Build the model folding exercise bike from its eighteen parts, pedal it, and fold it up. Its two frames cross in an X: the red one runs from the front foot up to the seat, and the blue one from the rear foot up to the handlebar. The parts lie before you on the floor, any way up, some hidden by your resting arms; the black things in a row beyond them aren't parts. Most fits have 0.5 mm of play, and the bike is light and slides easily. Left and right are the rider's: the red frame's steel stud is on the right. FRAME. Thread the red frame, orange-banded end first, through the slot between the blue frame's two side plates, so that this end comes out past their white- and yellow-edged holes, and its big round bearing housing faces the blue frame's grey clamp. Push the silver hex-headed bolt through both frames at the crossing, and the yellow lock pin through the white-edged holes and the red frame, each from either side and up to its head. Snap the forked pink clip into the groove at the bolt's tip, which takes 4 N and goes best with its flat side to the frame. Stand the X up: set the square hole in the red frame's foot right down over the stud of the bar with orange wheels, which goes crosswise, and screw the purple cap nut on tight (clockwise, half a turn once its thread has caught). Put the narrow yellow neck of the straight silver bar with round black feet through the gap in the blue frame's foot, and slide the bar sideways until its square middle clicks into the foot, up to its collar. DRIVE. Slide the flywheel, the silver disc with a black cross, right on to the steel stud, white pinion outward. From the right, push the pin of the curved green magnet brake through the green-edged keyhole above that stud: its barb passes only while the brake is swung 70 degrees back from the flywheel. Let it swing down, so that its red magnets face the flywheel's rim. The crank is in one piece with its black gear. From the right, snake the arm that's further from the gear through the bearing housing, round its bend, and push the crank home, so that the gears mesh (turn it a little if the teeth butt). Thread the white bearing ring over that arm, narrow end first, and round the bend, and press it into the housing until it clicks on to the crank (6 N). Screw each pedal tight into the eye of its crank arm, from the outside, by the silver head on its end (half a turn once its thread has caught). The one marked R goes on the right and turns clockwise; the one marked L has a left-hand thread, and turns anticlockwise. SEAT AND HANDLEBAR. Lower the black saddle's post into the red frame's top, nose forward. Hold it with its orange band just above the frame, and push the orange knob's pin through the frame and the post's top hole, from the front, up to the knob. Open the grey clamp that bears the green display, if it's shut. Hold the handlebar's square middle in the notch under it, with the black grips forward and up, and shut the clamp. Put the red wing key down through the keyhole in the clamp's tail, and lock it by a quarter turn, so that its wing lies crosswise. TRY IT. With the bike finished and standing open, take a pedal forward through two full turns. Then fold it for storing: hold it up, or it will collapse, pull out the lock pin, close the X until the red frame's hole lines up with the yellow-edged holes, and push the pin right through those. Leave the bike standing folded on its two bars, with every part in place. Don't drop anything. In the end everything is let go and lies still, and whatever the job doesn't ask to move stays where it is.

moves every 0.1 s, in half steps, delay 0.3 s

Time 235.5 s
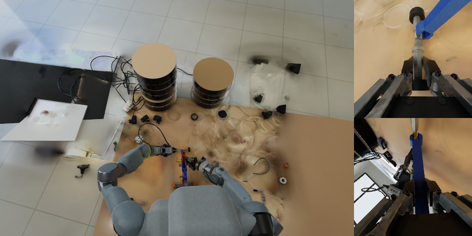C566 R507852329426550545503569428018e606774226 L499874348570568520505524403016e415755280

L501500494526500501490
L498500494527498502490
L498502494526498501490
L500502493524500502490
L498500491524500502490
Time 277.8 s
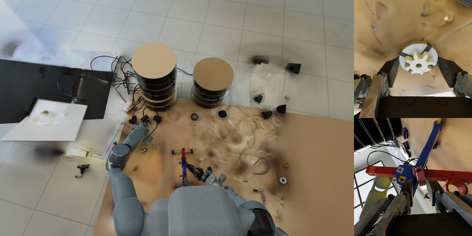C566 R515837315427534559502588453024e616762207 L425881372478597513450500414063e427741301

R542478466498500501500 L500440500
R553474458 L500422507
R534480472498500501500 L505446506
R514472482485492506506 L527466482495496486490
R503460488473486510506 L540474457489490476490
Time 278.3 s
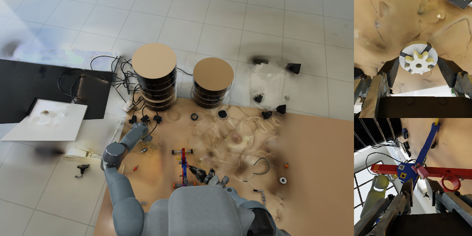C566 R520835310427534559502588452024e620758206 L425874371478597512450500413063e422737301

R504466499485490506505 L525480474494492482490
R498466501485490506500 L531490472493490480490
R495466494473486510500 L548498454487486472490
R498470504485490506500 L528500467491492482490
R498470504485490506500 L528500467491492482490
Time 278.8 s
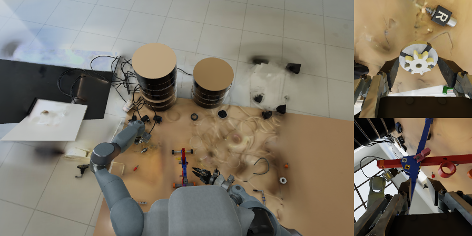C566 R523829305421537548501579439030e628751208 L431866365490599506455501410063e413730298

R494466492473486510500e533482548 L544500455488486474490
R498470501485490506500e527484540 L525500466491490482490
R469494508492492503500 L526500465491490482490
R439512508490492503500 L542498456488486474490
R451508514492496503500 L528502464491490482490
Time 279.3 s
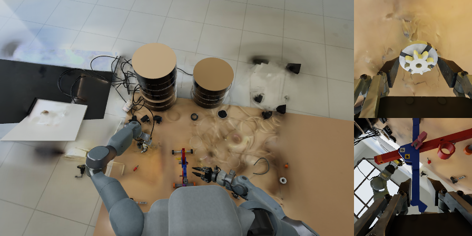C566 R522822305414539532501565424030e634748216 L441866355510599497465500406063e408731294

R482502509 L528502464491490482490
R498504501 L544498455490486473490
Re490506487 L526502465491492482490
Re490508487 L524504462491492482490
L544498459490486473490
